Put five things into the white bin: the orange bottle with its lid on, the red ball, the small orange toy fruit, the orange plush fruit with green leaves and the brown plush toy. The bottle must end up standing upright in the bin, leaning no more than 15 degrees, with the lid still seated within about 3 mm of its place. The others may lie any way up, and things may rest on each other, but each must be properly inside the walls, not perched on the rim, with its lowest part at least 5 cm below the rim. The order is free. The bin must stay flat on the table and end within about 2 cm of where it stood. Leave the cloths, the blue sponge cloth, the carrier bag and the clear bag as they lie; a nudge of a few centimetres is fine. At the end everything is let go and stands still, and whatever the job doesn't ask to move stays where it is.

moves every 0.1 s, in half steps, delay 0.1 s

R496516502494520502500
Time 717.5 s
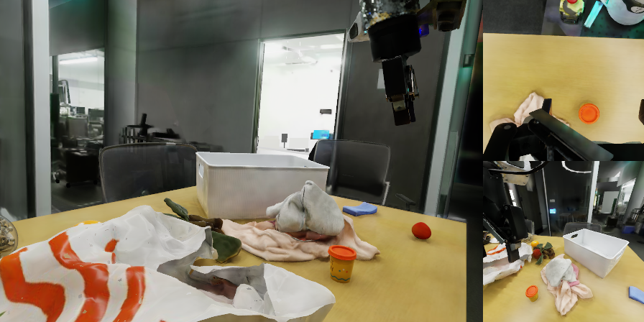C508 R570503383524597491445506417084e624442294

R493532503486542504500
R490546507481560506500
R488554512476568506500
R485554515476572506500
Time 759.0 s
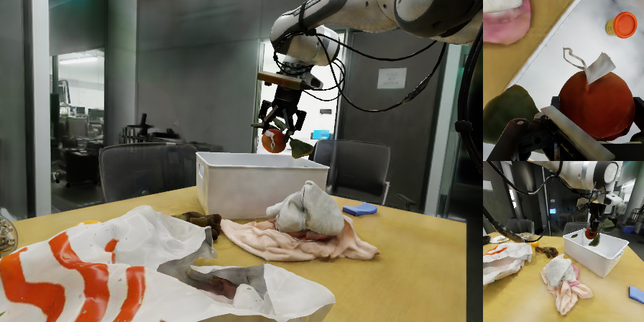C508 R526519490479597507421479558069e579457371

R520622618499512503490
R497652584494506501490
R482668560491502499490
R478658540493500499490
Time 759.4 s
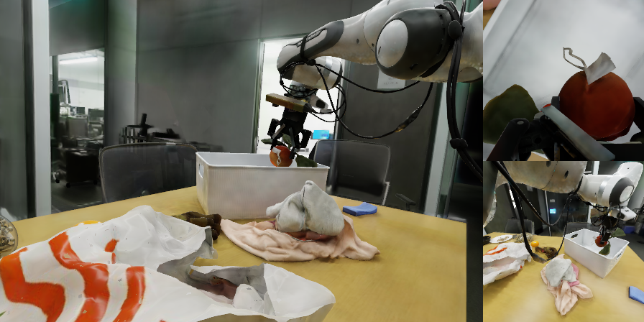C508 R533535503478597507426479564069e579470382

R476640530496500500490
R479608526
R478584525501500502490
R479560522
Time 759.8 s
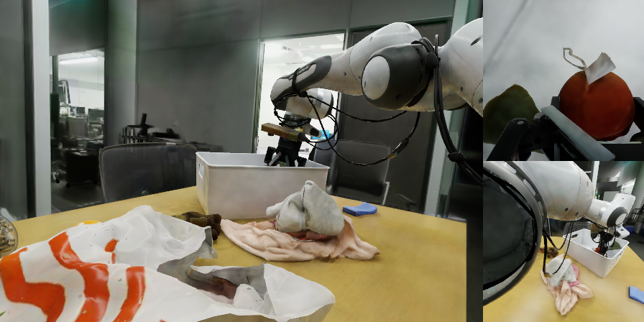C508 R533556505480598501425484565069e577481388

R479546522
R481534521
R480530519
R482522519
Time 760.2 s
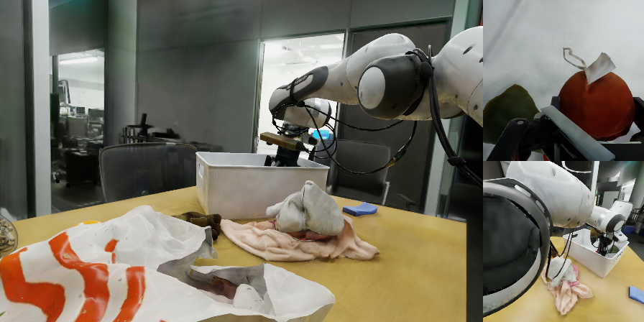C508 R533563506481598500425485565069e576485390

R481516517
R481512517505500502515
R481510517505500502515
R481510517505500502515
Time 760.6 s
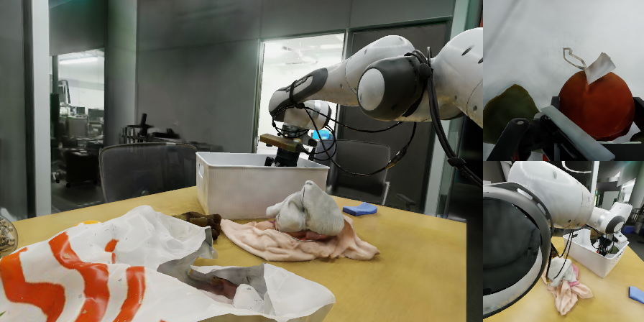C508 R533563506481598500425485565072e576485390

R480512515503500503509
R484512513
R489512509
R494506507
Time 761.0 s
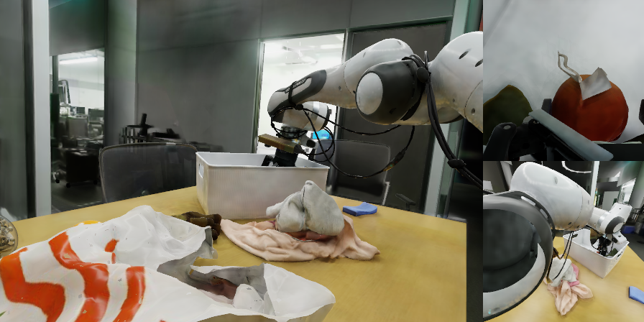C508 R531564507479598501426484565084e576487391

R500502504
R503498503
R504496500
R504496498
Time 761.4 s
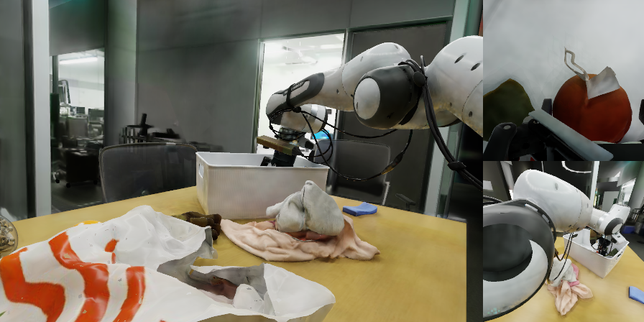C508 R530565508479598502426483565084e575489391

R503498497
R500500496
R500500496
R500500496
R500500496
R500500496
R500500496
R500500496
R502500495
R502500495
R500500496
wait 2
R501468497502500499500
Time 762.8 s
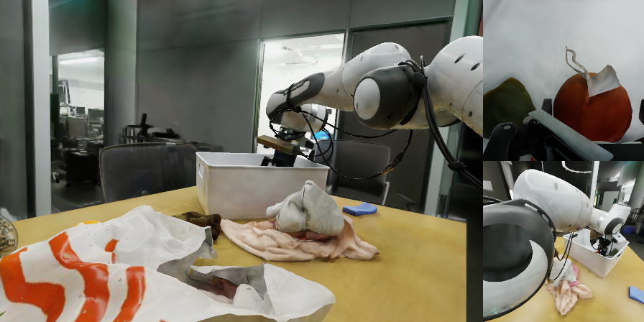C508 R530565508480598502426483565084e575488391

R501436497503500501500
R500386496506500499500
R501344493510502498500
R498324479516504482500
R494320466521506467500
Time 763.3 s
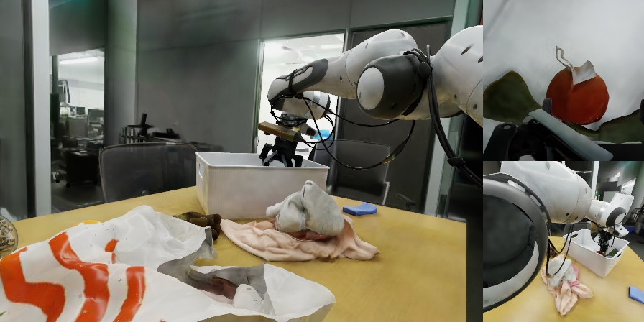C508 R530551509479598505425480563084e575483388

R466360425514508466500
R440400391506508473500
R425452365499508483500
R425486354495508487500
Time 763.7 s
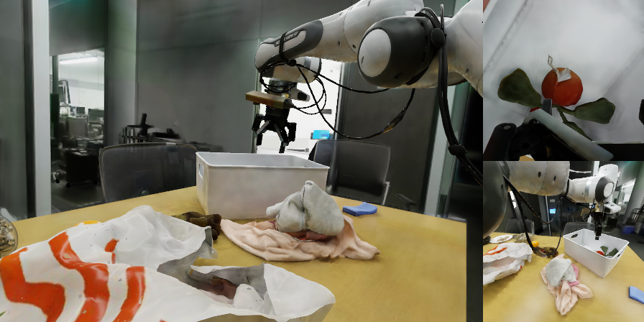C508 R521528500490599513423485562084e570470379

R427504350493508490500
R426510351497508493500
R422510353499508494500
R420508354499508494500
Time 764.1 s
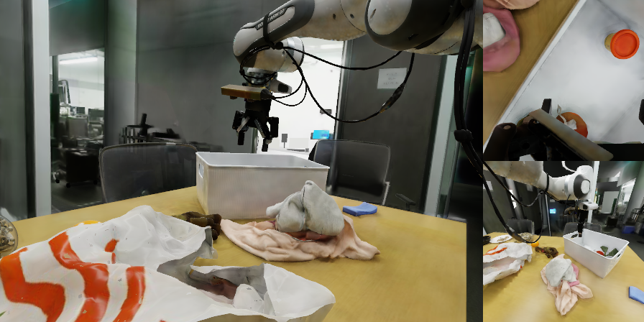C508 R506528479494600507424491564084e567460367

R416504353499506494500
R412504355500506496500
R411506358500506496500
R410512360501506497500
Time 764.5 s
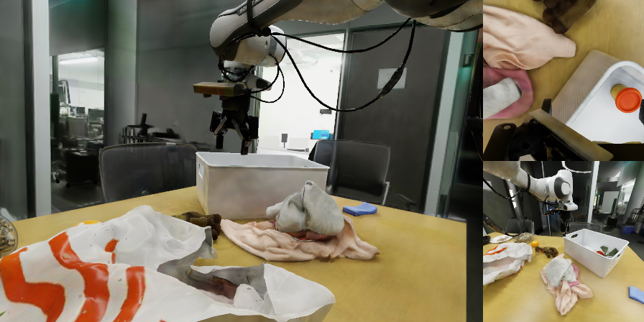C508 R491529457497600503424496565084e564453358

R412524366501506497500
R414536369501506497500
R420548380503506497500
R424556389503506497500
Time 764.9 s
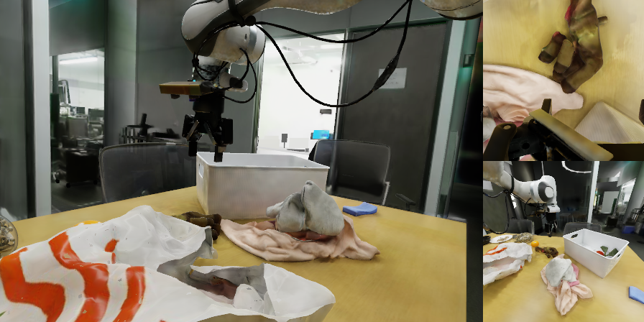C508 R476533435498600499425499566084e562451351

R442550416506506498500
R456542438506504498500
R472528466506504499500
R480520483506504499500
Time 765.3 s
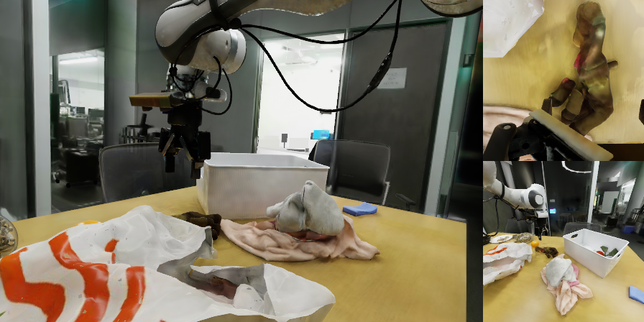C508 R467541420500600497425502566084e559451348

R486512497507504501500
R488508503507504501500
R489506505507504501500
R489504505507504501500
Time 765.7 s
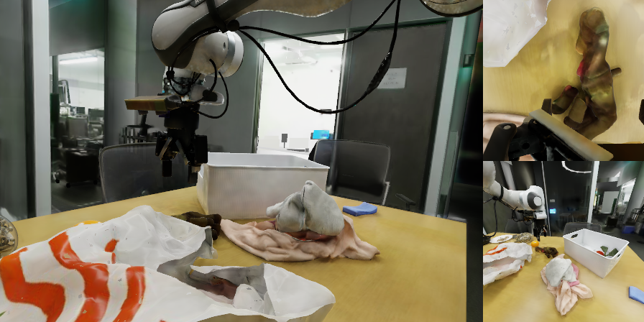C508 R467542419500600497426503567084e559451347

R489504505507504501500
R489504505507502501500
R491504504506502499500
R494502502
R497502503
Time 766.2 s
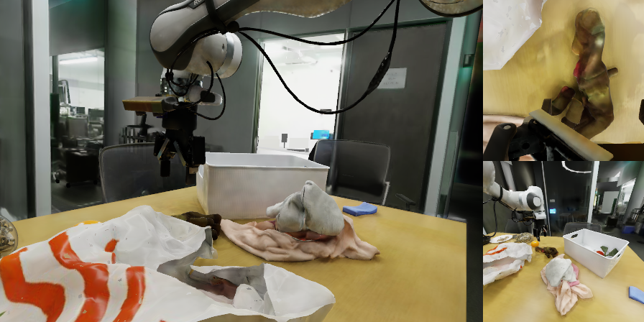C508 R465542419500600499426501568084e559451347

R500500504
R502500504
hold
hold
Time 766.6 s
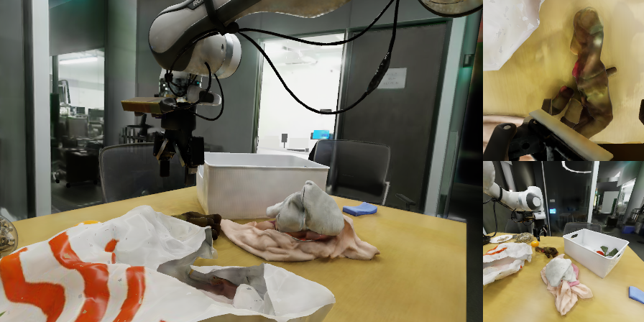C508 R465542419500600500427500568084e559451347

hold
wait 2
R493528505500490500500
R487558510500480500500
R484590513500476500500
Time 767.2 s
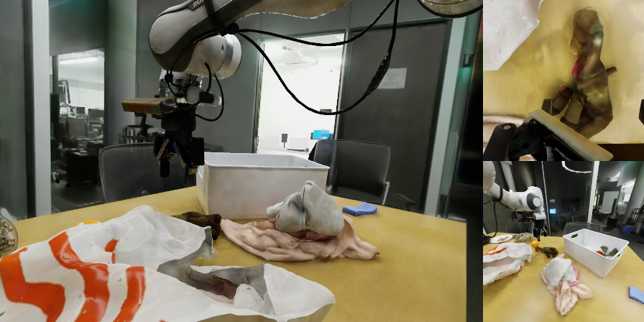C508 R465544419500600500426500567084e558452348

R485612515500474500500
R490612513500480500500
R495602509500486500500
R498580505500490500500
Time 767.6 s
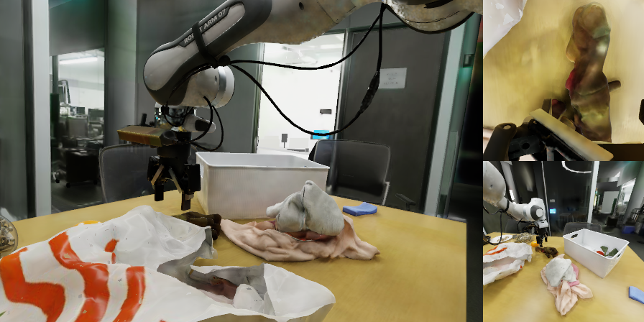C508 R463559421500600500421500561084e554456351

R499560503500492500500
R501540502499492503500
R501528502499492503500
R503518501499494503500
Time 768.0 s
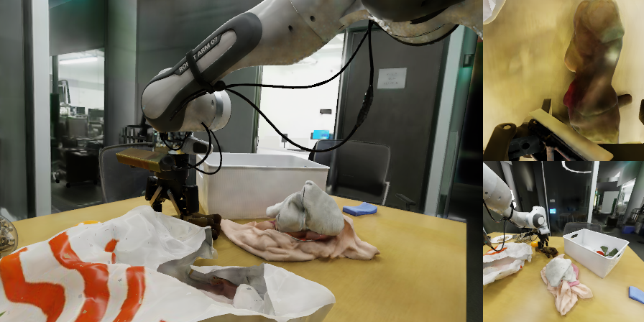C508 R462570421501600500420500560084e551460353

R502514499
R501508497498494501460
R501506497498494501460
R501502497498494501460
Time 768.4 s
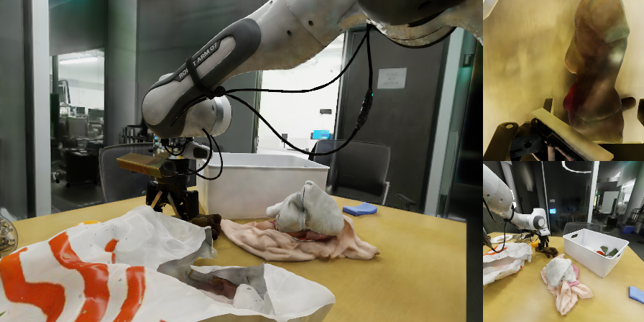C508 R462572421500600500420500559077e551460353

R502502499500494500460
R502500499500494500460
R502500499500494500460
R502502499500496500460
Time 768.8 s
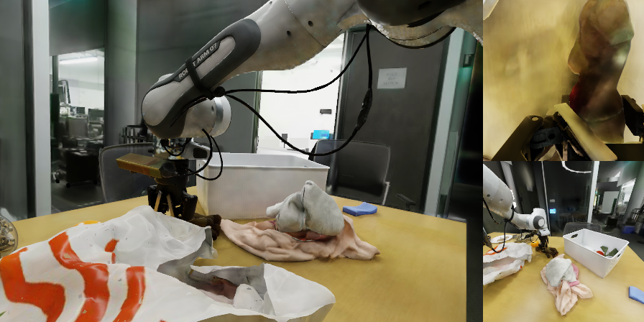C508 R462572421500600500419500559051e551460353

R502502499500498500460
R502476499500498500460
R504452498
R504410498
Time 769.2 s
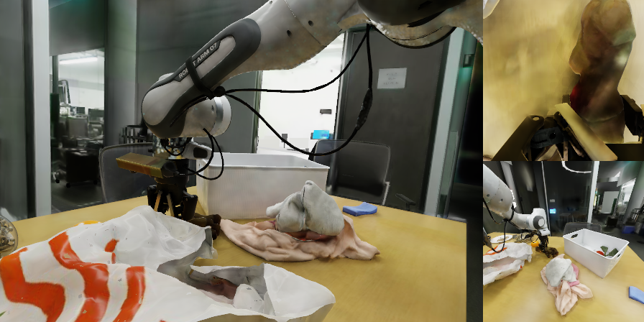C508 R462571421500600500418500557048e551460353

R506372498497500499460
R507342497497502499460
R507328497497502499460
R509340496
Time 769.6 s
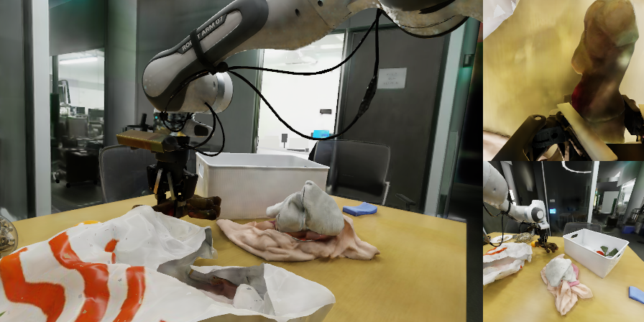C508 R461557422499600501418499557047e554456351

R509358496
R509396496
R507424497
R507456497
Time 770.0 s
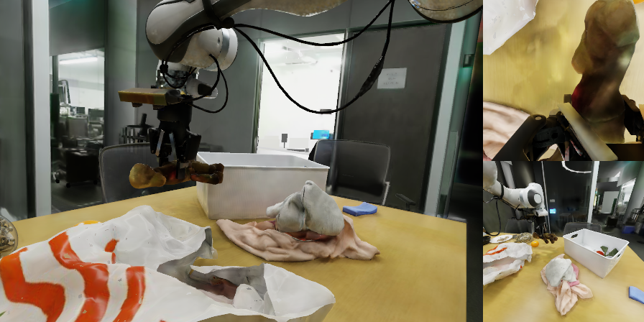C508 R462537422498600501418498557047e558452349

R506474498
R506484498
R506486498
R506486498
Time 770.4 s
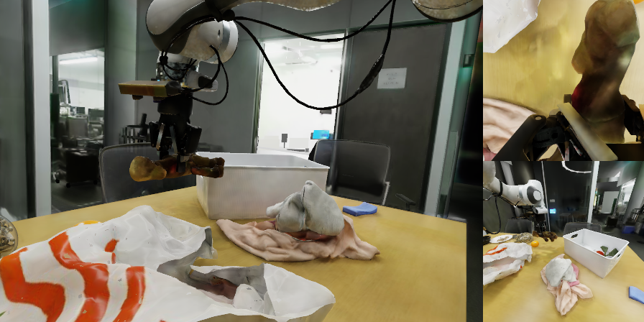C508 R462534422498600501418498557047e558452348

R506486498
R503486497
R499490498
R497496497
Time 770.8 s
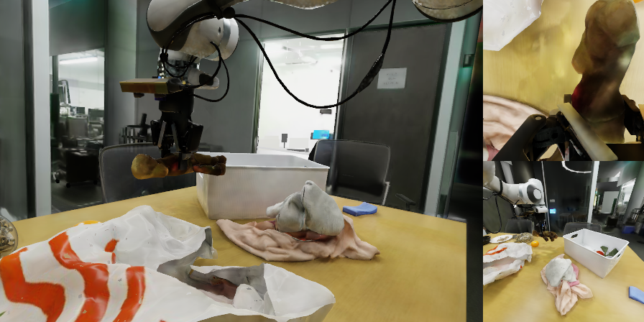C508 R463533422500600500418500557047e558452348

R496500495
R497502497
R497504497
hold
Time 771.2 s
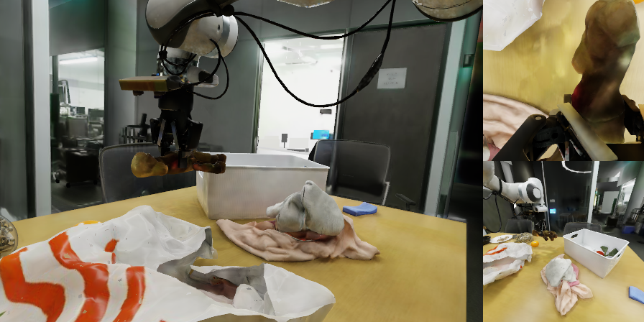C508 R463532421500600500418500557047e558452348

hold
hold
hold
hold
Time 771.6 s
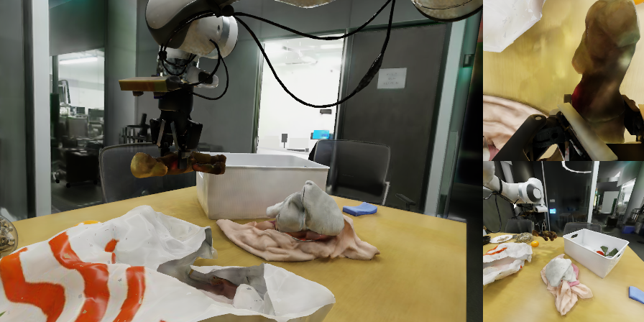C508 R463533421500600499418500557047e558452348

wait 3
R510480519503492501490
R522460541504482500490
R543436575509468501490
R563420601511456500490
R581424624512448497490
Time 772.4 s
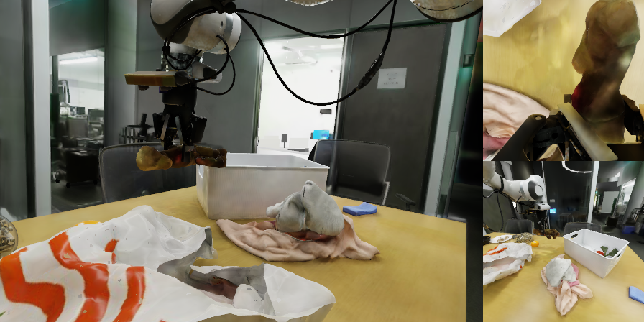C508 R465528427498600502414498551046e558452349

R592432635514444496490
R595454640515442496490
R594472643515442496490
R591488646515442494490
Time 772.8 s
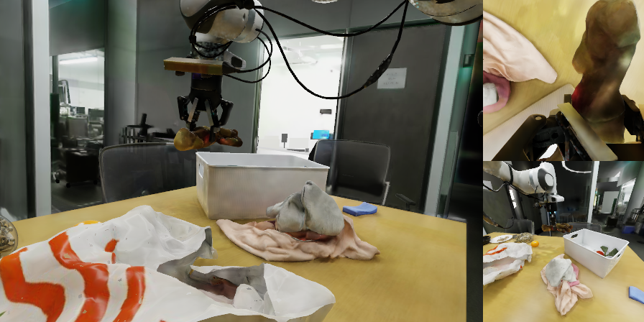C508 R477518446496600507404494528046e562453354

R586496650515442496490
R584500656515442496490
R581500659516442497490
R579502660517442499490
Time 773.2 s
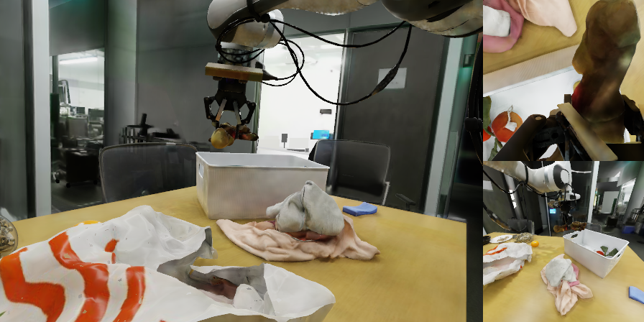C508 R491517466495599511400495501046e565456361

R575504661518442501490
R560540642512450502490
R546576624506458499490
R521618589499470498490
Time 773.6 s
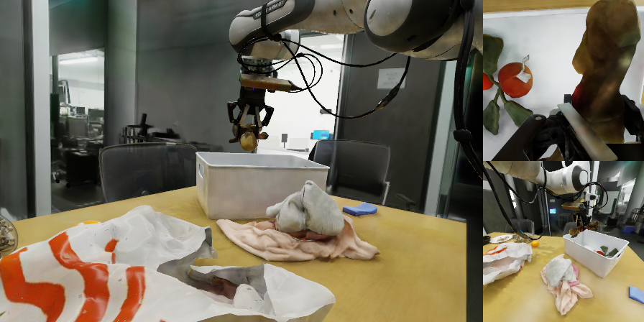C508 R505519486494599515403498476046e566463371

R503646562495480498490
R489654541493488499490
R487650531493492499490
R490630528496494500490
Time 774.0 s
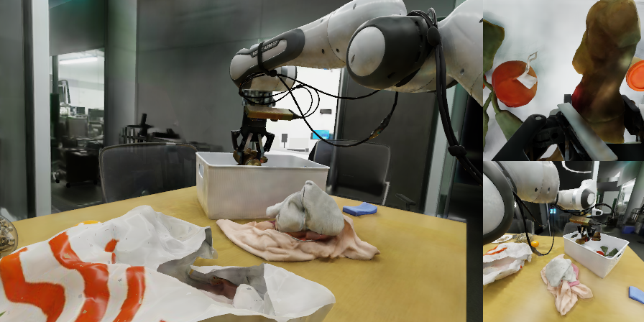C508 R507542493497599509405500469046e565475380

R496612526496494502490
R497586523500494504490
R499566522500494504490
R498544520502496506490
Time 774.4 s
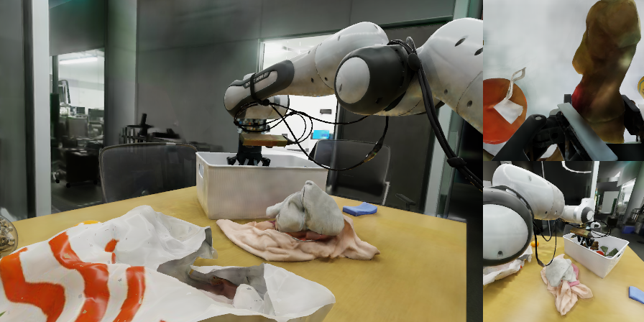C508 R507560494499600506405501468046e562484383

R497530519502496506490
R496520517502496506490
R498514516502496506490
R498508516502496506490
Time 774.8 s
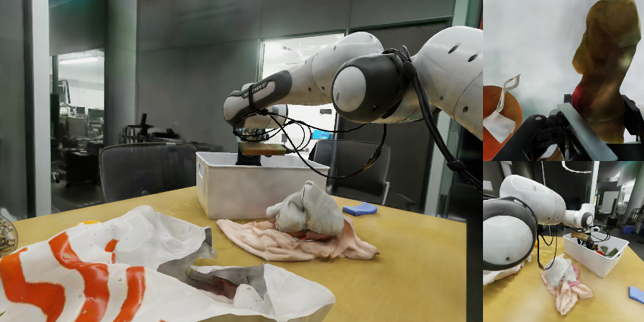C508 R507566494499600505405501468046e562487384

R498502516502496506490
R498500516502496506521
R498498516502496506521
R500498515502496506521
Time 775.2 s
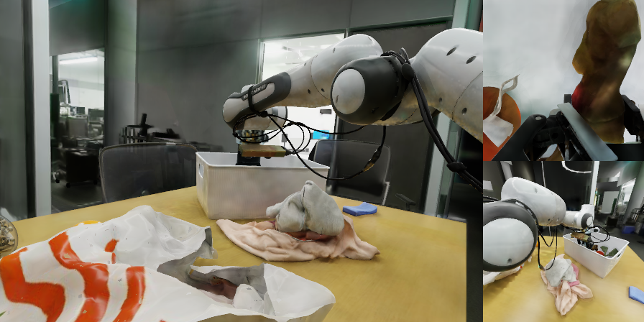C508 R507567494499600505405501468049e562488385

R500498515502496506515
R501500513502496506506
R502500510
R500502504
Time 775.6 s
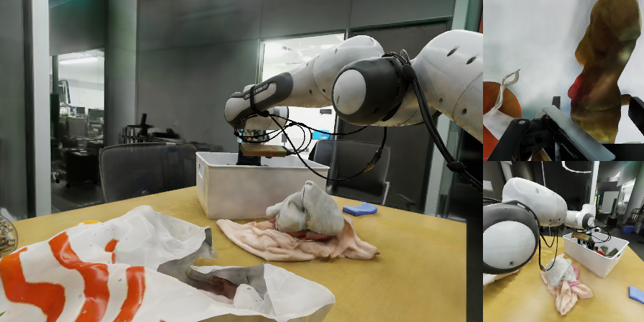C508 R507567496497600506406499467068e563488385

hold
hold
hold
hold
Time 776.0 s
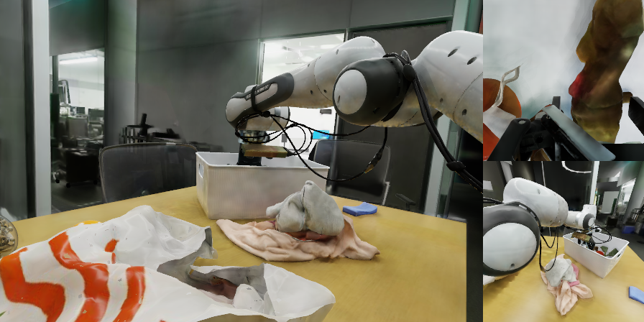C508 R506567496496600506406498466068e563488386

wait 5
R502468499
R502434499504500500500
R503382497507500501500
R505340491507500501500
R502316475507502501500
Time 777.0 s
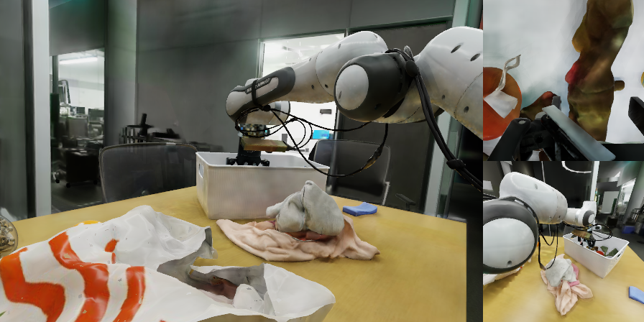C508 R505559498494599509406497466068e563485384

R500310459507502501500
R471346423502504499505
R447386390497506497505
R423442361493508494505
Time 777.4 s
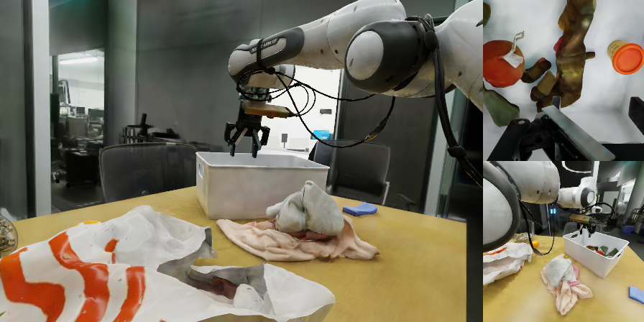C508 R501532494490598515407496465070e564475379

R409478348490508491500
R409500343490508491500
R411506347492510491500
R415504352492510492500
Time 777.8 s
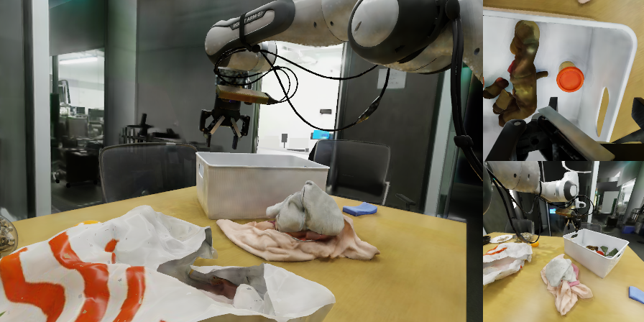C508 R483528474491599511406496465073e560466370

R414502354492510492500
R411498358493510494506
R412498359495510493506
R412498359494510492507
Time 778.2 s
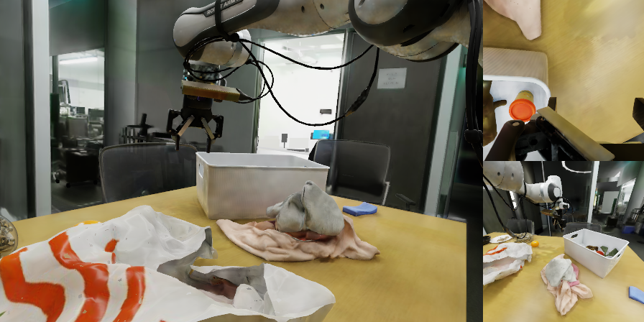C508 R465529453492599508406496466077e555463362

R412498361494510492500
R413504363494510492500
R411508368494510492500
R410528375494510492500
